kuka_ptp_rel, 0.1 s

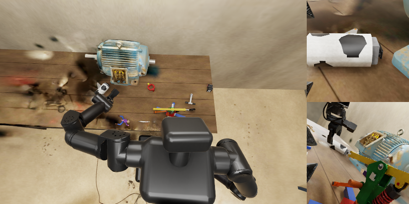R joints 33 -35 40 -91 -63 -24 40, 152 -37 112, 60 80 -9, 38 -37 -85, 27. L joints -31 69 -67 -92 47 47 35, 406 583 78, 49 56 -66, -37 -55 -74, 91. Camera 50 92 1179, 29 2 -96, 8 -100 0

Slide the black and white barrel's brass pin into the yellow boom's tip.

R: GRIP(28.2)
L: PTP_REL {A1 -0.02, A2 -0.15, A3 -0.05, A4 0.25, A5 -0.10, A6 -0.11, A7 -0.12}
L: GRIP(90.9)
